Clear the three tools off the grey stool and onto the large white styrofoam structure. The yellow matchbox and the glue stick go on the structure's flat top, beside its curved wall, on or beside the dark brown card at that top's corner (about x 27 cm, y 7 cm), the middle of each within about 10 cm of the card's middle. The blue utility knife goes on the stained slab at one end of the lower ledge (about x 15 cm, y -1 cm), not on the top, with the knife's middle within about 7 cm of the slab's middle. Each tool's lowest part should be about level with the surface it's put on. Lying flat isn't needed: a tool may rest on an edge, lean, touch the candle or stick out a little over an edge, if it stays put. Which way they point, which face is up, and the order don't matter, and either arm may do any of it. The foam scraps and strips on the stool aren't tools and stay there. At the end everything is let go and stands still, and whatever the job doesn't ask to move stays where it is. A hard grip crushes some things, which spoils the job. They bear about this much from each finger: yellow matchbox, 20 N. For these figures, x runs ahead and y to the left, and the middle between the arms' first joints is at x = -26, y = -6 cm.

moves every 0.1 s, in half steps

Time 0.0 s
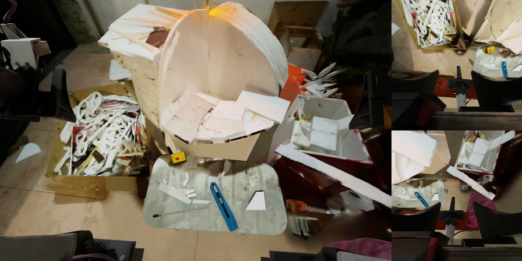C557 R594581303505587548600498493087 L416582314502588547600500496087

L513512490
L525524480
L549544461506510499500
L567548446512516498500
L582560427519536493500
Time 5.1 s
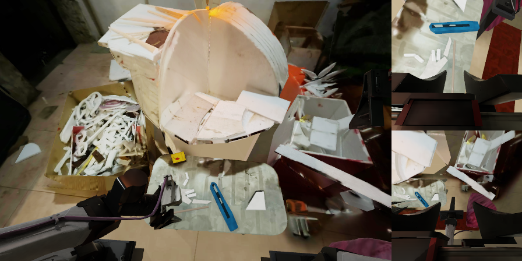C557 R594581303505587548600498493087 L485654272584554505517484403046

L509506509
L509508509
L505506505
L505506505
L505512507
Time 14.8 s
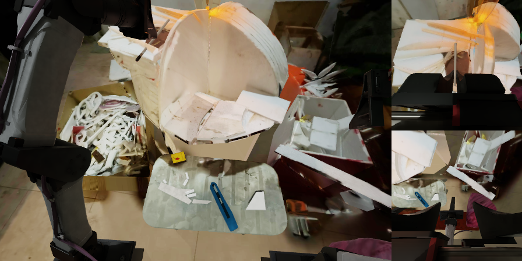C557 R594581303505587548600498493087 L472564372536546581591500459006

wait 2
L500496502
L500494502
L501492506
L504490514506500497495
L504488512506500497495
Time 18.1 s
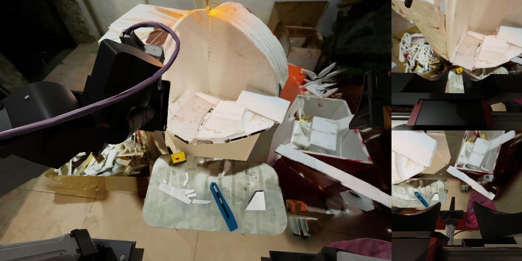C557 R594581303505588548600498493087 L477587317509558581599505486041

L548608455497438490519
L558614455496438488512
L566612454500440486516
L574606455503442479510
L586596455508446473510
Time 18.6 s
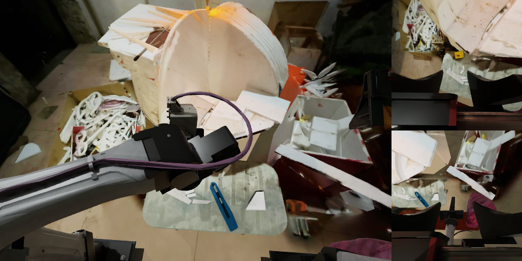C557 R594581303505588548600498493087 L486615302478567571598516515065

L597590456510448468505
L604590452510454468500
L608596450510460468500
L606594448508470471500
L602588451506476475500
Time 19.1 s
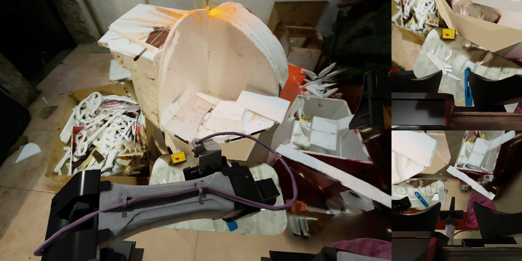C557 R594581303505588548600498493087 L502635291468568566593510535069

L589572459505484479500
L580562466506488483500
L561544475504492487500
L552534480504496487500
L537518489504496489500
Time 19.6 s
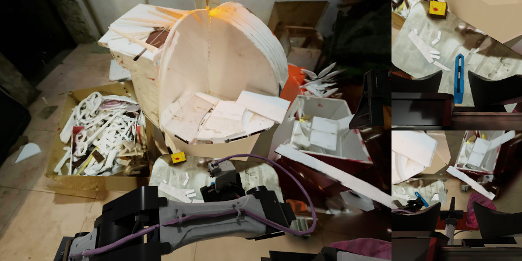C557 R594581303505588548600498493087 L514648284467569565591506541069

L528506496504498489500
L522502501505498491500
L520502501503500493500
L520502501503500493500
L518502501503500493500
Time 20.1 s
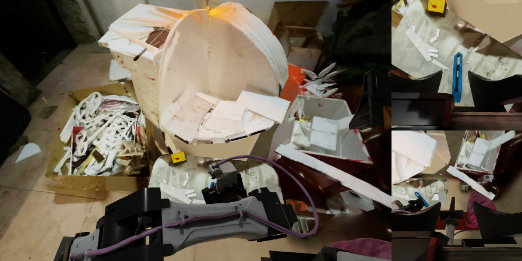C557 R594581303505588548600498493087 L515648283467569565591504542069

L518504499503500493500
L516504500
L516504500
L516504500
L516504500
L516504500
L516504500
L516504500
L516504500
L512502500
L508500503
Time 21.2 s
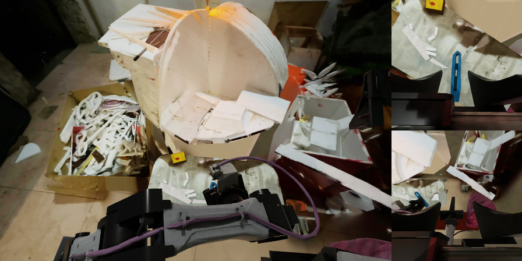C557 R594581303505588548600498493087 L516649283468569565591502542069

L507498503
L507498503
L507498503
L507498503
L507498503
L507498503
L507498503
L504500501
hold
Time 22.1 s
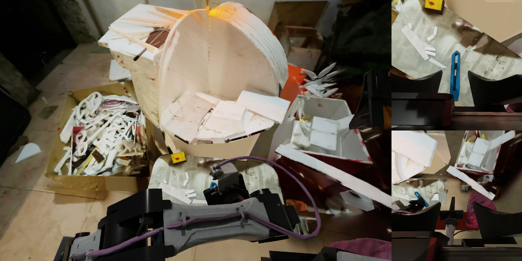C557 R594581303505588548600498493087 L516649283469569565591501542069

hold
L502504498502502502500
L501506492
L500508488505502503500
L498508488505500503500
L497508492505500503500
L498508498
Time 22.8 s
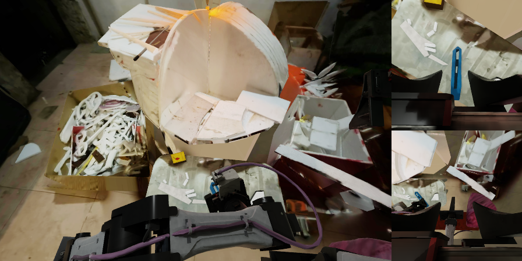C557 R594581303505588548600498493087 L517651280468569566591502542069

L500510502
L501510504
L501514504
L503516504
L503514504
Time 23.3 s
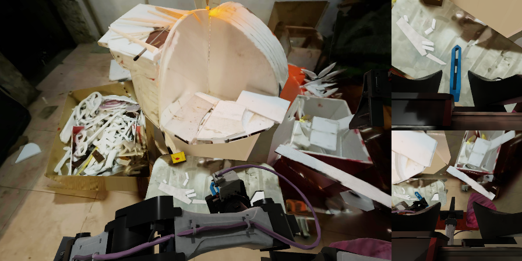C557 R594581303505588548600498493087 L517653280468568566591502542069

L501514504
L501516504
L501514504
L501514504
L501516504
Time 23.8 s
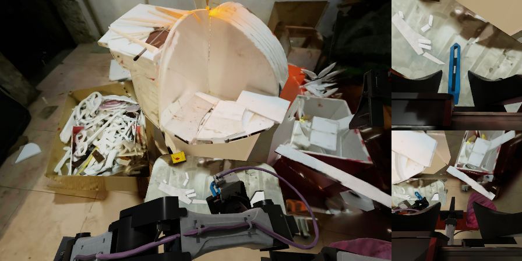C557 R594581303505588548600498493087 L518656280468568566591502542069

L501516504
L500500500500500500500
L500500500
hold
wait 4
L500502500500500500460
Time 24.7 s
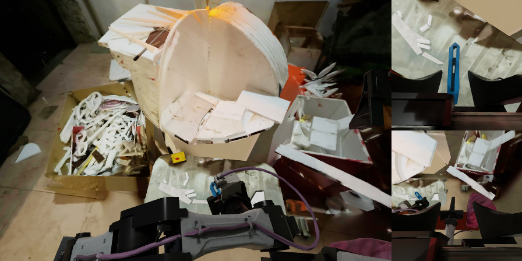C557 R594581303505588548600498493087 L519656280469568566591501542061

L500502500500500500460
L498500500500500500464
L498500500500500500487
L498502500500500500488
L496500501500500502488
L496500501500500502488
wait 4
L498476500
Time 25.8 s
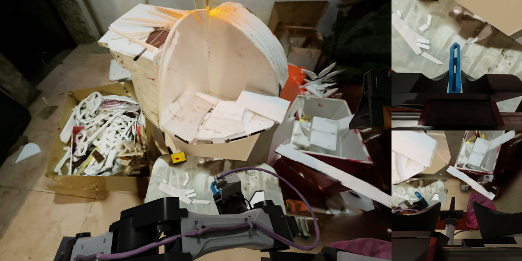C557 R594581303505588548600498493087 L519656281469568566591501542030

L498450500
L500422500
L504402501
L495384507501504492490
L483370511503506490490
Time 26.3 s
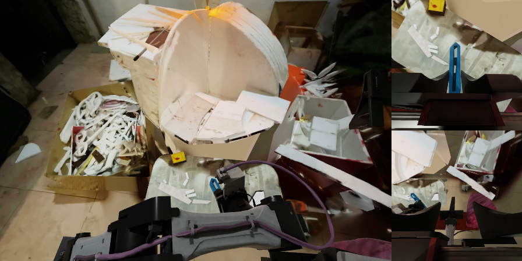C557 R594581303505588548600498493087 L517645280466567566591506542030

L460340518503520490490
L445320524503536492490
L427318537506554499490
L414332551507568509490
L413370569509574519490
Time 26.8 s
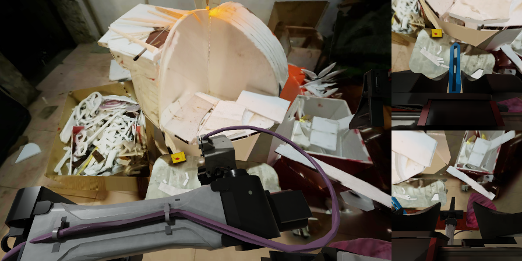C557 R594581303505588548600498493087 L511613285493569572598491517030

L413400581512576529490
L414434605511574535490
L420460617510576539490
L428490632505570538490
L442510632503568536490
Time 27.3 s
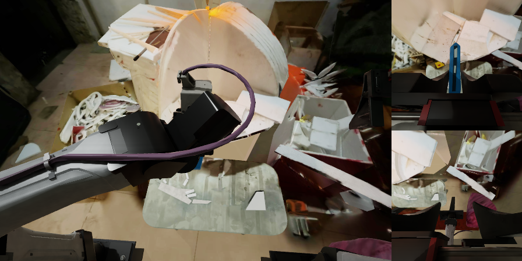C557 R594581303505588548600498493087 L500600313517562576598494482030

L461530623500558530490
L480540614498548525490
L497556593495536521490
L508550582494528513490
L513516561501520504490
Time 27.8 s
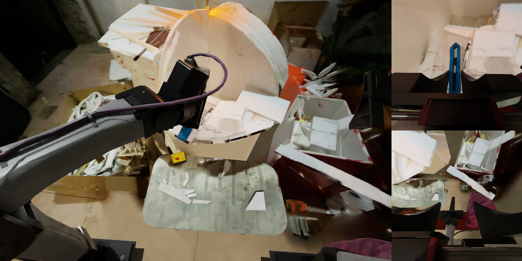C557 R594581303505588548600498493087 L496611335523567570593505465030

L511494549504514497490
L508482527506510497490
L504482516506508497490
L501480508504506497490
L499480506504504497490
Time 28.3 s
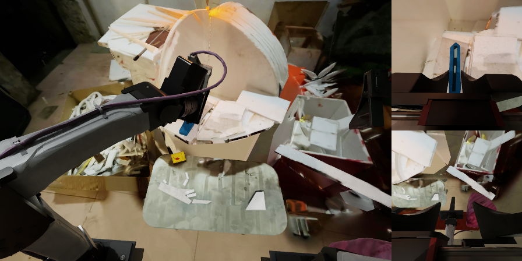C557 R594581303505588548600498493087 L498612340526567570592506460030

L499480506
L497482507
L497482507
L497482507
L497482507
L497482507
L497482507
L497482507
L499484504
L498488502
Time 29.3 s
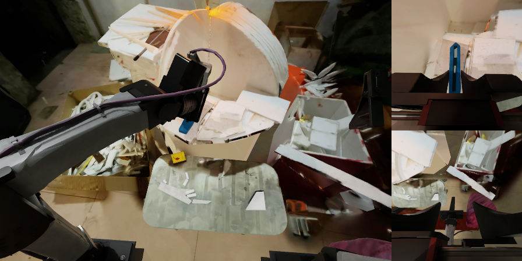C557 R594581303505588548600498493087 L498611341527566570591506460030

L500490500
L498492500
L498492500
L498492500
L500492500
L500492500
L500492500
L500492500
L498494500
L498494500
L498494498
L500500500
L500506500500500500490
L500510500
L500516500496500503490
L500522500
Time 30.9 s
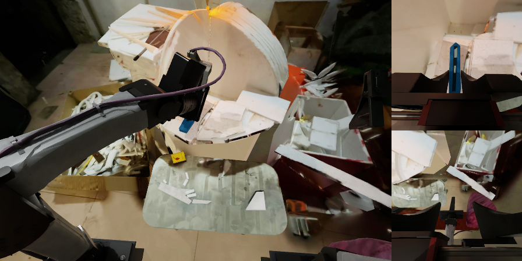C557 R594581303505588548600498493087 L498611342527566570591505459030

L500526500495500505490
L500528500495500505490
L500528500495500505490
L500526500495500505490
L500526500495500505490
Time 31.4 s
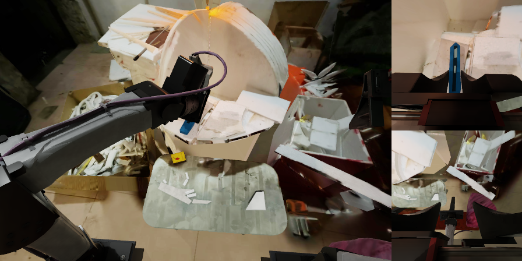C557 R594581303505588548600498493087 L498614342526568569591506459030

L500528500495500505490
L500524500495500505490
L500526500495500505490
L500524500
L500524500
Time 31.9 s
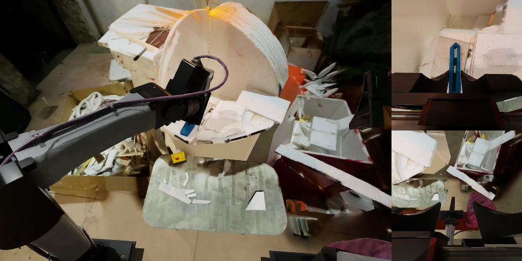C557 R594581303505588548600498493087 L498617342525570567591507459030

L500528500495500505490
L500534500495500505490
L500536500493500505490
L500500500500500500490
L500500500
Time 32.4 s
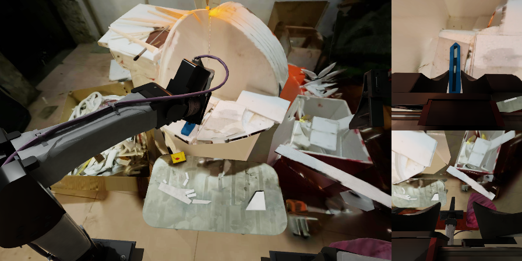C557 R594581303505588548600498493087 L499617343525569568591507459030

hold
hold
L500500498500500500514
L500498498500500500514
L498494498502500500511
L498492498
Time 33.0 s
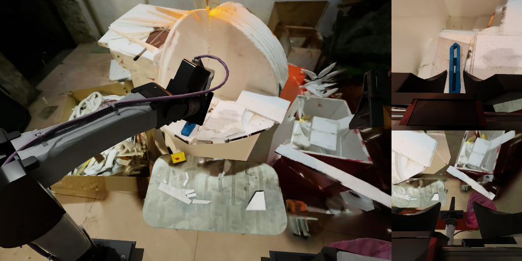C557 R594581303505588548600498493087 L499617343525569568591507459043

L501472492505502495500
L504450487509502491500
L503426481512504488500
L504406475516504484500
L499416450514504486500
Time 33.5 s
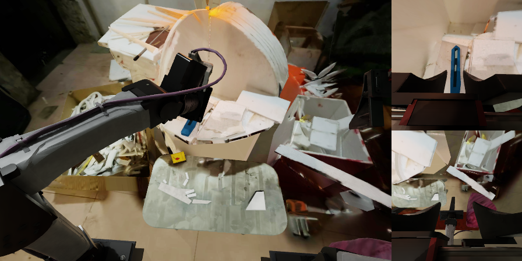C557 R594581303505588548600498493087 L499609342528565571591505459043

L493436422511502490500
L482470379507498495500
L469500355506490497500
L459534356509476495500
L453552369517466491500
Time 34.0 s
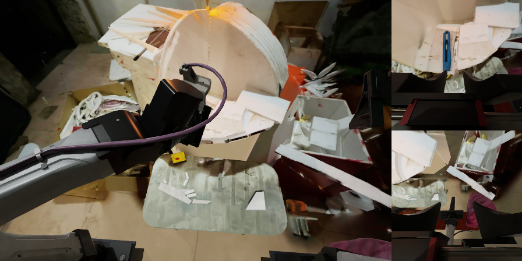C557 R594581303505588548600498493087 L497604317533558575590503457043

L451590402525452490516
L447620429531442489516
L441644466539430492532
L432654490546422493523
L424646519544424500519
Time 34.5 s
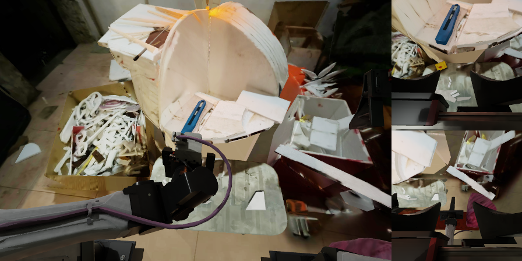C557 R594581303505588548600498493087 L495628306512537592599500487082

L414634533543430504507
L420596544535450505500
L426576545522466509500
L429556539509480517500
L441550525501490522500
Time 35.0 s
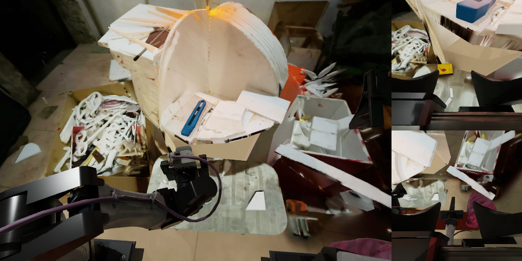C557 R594581303505588548600498493087 L489644316490520597599492512086

L454538507499494522500
L463532495497498521500
L468526488496498517500
L468522488496498513500
L468522488496498513500
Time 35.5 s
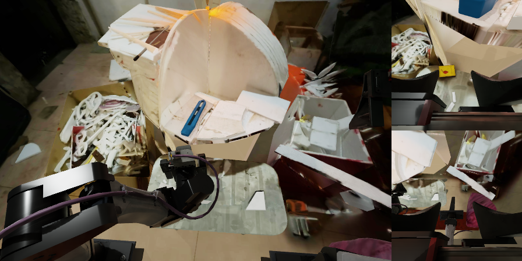C557 R594581303505588548600498493087 L487646318489519597599496512086

L470522488496498513500
L470522488496498511500
L470522488496498511500
L472520490497498510500
L472520490497498508500
L472520490497498510500
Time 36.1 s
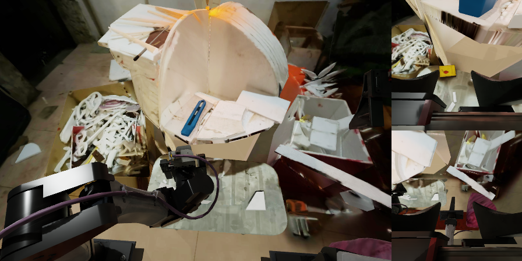C557 R594581303505588548600498493087 L487646318489519597599497512086

L472522488497498510500
L470522488497498510500
L470522488496498511500
L470522488496498511500
L472522490496498511500
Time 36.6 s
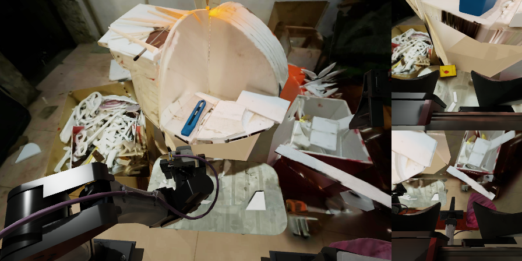C557 R594581303505588548600498493087 L487646318488519597599498512086

L474520490497498508500
L474520490497498508500
L474520490497498508500
L474520490497498508500
L474520490497498508500
L474520490497498508500
L474520490497498508500
L478516491497498507500
L485510494
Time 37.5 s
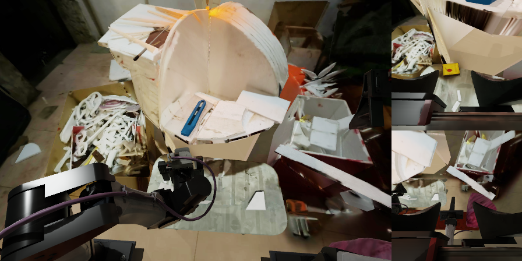C557 R594581303505588548600498493087 L484648317488520597599500512086

L492504497
L492504499
L494504499
L488506498
L484510498500496502500
L484510498
L484512500
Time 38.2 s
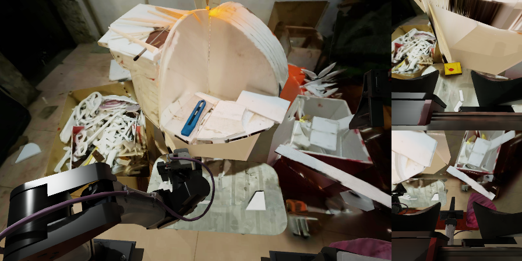C557 R594581303505588548600498493087 L483649317487521597599501513086

L482512501502496502500
L482516501
L482518503499496506500
L484516504499496506500
L489514506
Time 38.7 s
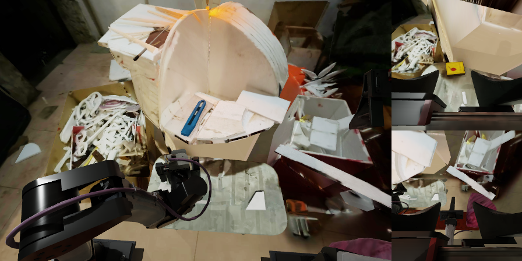C557 R594581303505588548600498493087 L481652317486520597599501514086

L491514507
L491516507
L493516507
L494518503
L498518500
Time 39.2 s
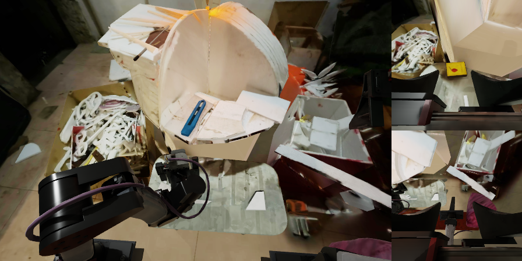C557 R594581303505588548600498493087 L480654319484519597599501516086

L500516498
L498518498
L498524498
L500500500500500500500
hold
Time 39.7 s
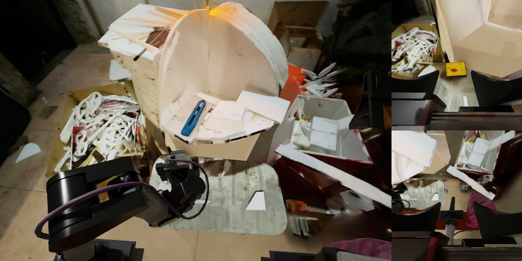C557 R594581303505588548600498493087 L480655319484518597599500517086

hold
hold
L500502500500500500495
L502500500500500498495
L500502500500500500492
L502500500500500500492
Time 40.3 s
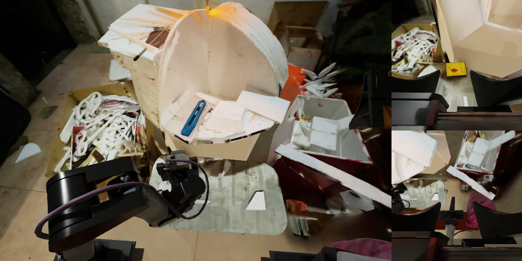C557 R594581303505588548600498493087 L480655319483518597599500517079

L502502500500502500492
L502502500500502500492
L500502500498500500492
L500504498498500502492
L502500500500500500492
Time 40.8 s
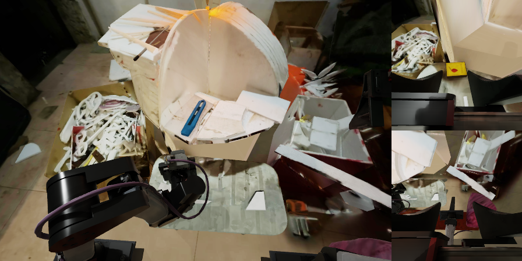C557 R594581303505588548600498493087 L480655319483518597599500517065

L502500500500502500492
L502502500500502500492
L502502500498502500492
L500502500498502500492
L500502500500500500492
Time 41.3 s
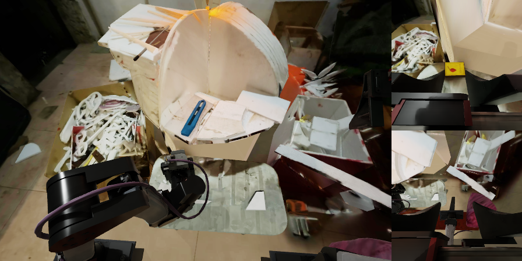C557 R594581303505588548600498493087 L480655319483518597599500517053

L502502500500502500492
L502502500500502500495
L502502500498502500495
L500502498498500502506
hold
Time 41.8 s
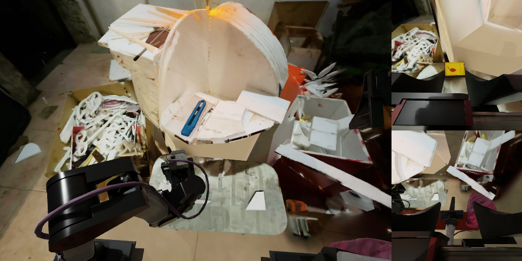C557 R594581303505588548600498493087 L480655319484518597599500517052

hold
hold
L499480492
L498458484
L499430468
L502406455506500489500
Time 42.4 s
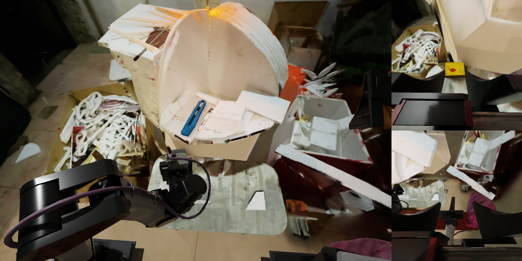C557 R594581303505588548600498493087 L478653317482521596598509516052

L489388449510502482500
L465386451511500480500
L442372462512506482500
L435356471512514484500
L436344491509524493500
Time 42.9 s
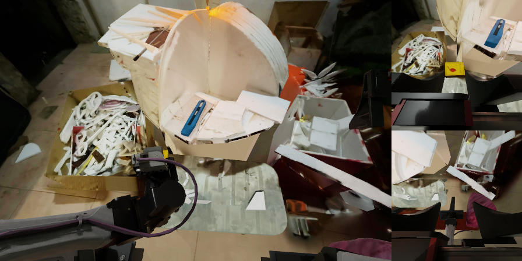C557 R594581303505588548600498493087 L468625308490518598599498511052

L444346506505532503500
L455350525501538510500
L477342534501546510500
L497322547506550501500
L505318550508554499500
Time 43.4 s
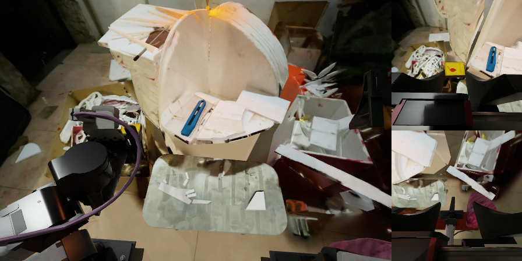C557 R594581303505588548600498493087 L454596315502519598600501498052

L513324559510556501500
L519326564510558499500
L525338577510558499500
L531348588510558499500
L540376607510554501500
